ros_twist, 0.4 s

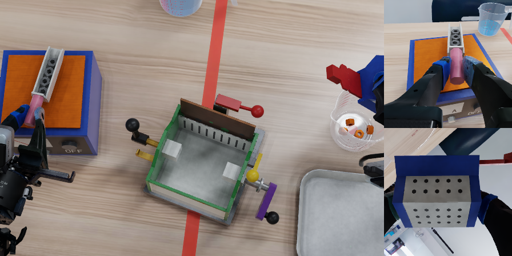R 407 -249 160, 81 35 -47, 4 77 64, 68. L 320 232 139, 98 -9 -17, -8 -100 1, 13. Camera 57 -20 913, 33 4 -94, 13 -99 0

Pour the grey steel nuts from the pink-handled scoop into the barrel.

right_twist: {linear: {x: 0.003, y: -0.018, z: 0.022}, angular: {x: 0.41, y: 0.14, z: -0.29}}
right_gripper: {position: 0.045}
left_twist: {linear: {x: -0.010, y: -0.074, z: 0.086}, angular: {x: 0.03, y: 0.05, z: -0.40}}
left_gripper: {position: 0.000}
